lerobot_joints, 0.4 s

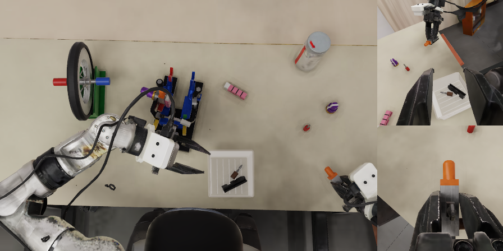R joints 23 -56 -34 -8 23 23 67, 185 -303 60, 49 44 -75, 65 -76 -2, 18. L joints -55 69 -39 -26 -57 10 -54, 191 -7 209, -20 -92 -34, -92 29 -25, 28. Camera 72 8 938, 25 1 -97, 5 -100 0
{"right_j1.pos": 23.2, "right_j2.pos": -56.2, "right_j3.pos": -33.8, "right_j4.pos": -8.4, "right_j5.pos": 23.3, "right_j6.pos": 23.3, "right_j7.pos": 66.6, "right_grip.pos": 22, "left_j1.pos": -54.9, "left_j2.pos": 68.9, "left_j3.pos": -38.9, "left_j4.pos": -25.9, "left_j5.pos": -56.8, "left_j6.pos": 10.2, "left_j7.pos": -54.1, "left_grip.pos": 34}

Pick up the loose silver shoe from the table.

{"right_j1.pos": 23.5, "right_j2.pos": -46.1, "right_j3.pos": -35.3, "right_j4.pos": -16.5, "right_j5.pos": 30.1, "right_j6.pos": 14.2, "right_j7.pos": 70.5, "right_grip.pos": 0, "left_j1.pos": -54.8, "left_j2.pos": 68.9, "left_j3.pos": -38.9, "left_j4.pos": -26.0, "left_j5.pos": -56.7, "left_j6.pos": 10.3, "left_j7.pos": -54.1, "left_grip.pos": 35}
